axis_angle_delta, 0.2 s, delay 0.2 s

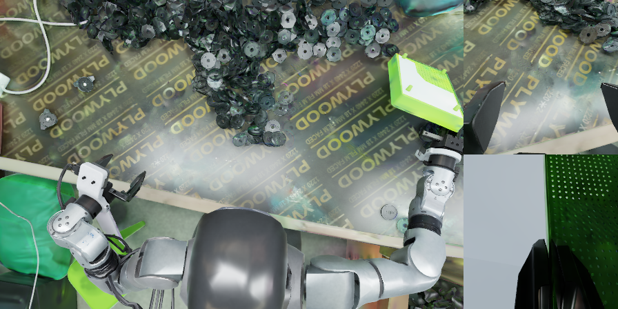R 355 -428 167, 96 -25 -9, 24 97 -7, 3. L 154 282 190, 75 -31 -59, -34 -94 5, 82. Camera 144 13 851, 10 6 -99, 12 -99 -5

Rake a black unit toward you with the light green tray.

right position: 0.1 0.0 -2.8; rotation: 0.34 0.93 0.15 3.2; gripper: 0.0
left position: 0.0 0.0 0.0
